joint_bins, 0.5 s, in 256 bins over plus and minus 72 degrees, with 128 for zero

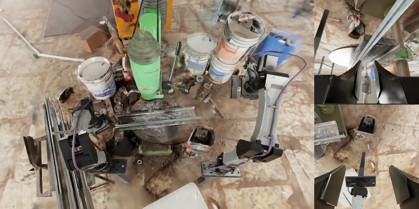R joints -12 84 110 -86 -5 -9, 274 -359 320, 49 -2 -87, -3 -100 0, 87. L joints 20 75 45 -59 16 -98, 218 302 86, 11 -26 -96, 89 46 -2, 25. Camera -182 15 1000, 51 3 -86, 3 -100 -2

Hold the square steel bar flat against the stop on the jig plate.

128 128 128 128 128 128 255 103 140 129 141 127 126 73
